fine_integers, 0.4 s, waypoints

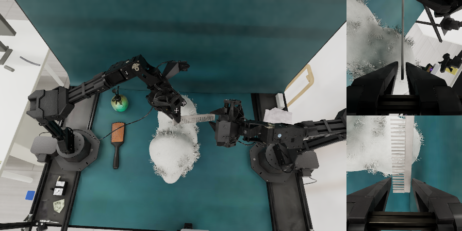R 54 -123 352, 48 62 -62, 80 -1 61, 26. L 16 0 412, -39 -54 -74, -49 -56 67, 6. Camera -256 8 1010, 43 1 -90, 5 -100 2
5424,-12313,35214,-17517,-22019,-13620,2594,1632,-37,41191,22760,-8321,-2534,603

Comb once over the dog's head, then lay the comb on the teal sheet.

5388,-12316,35226,-17528,-22013,-13623,1758,1613,-180,40991,22746,-8320,-2551,0
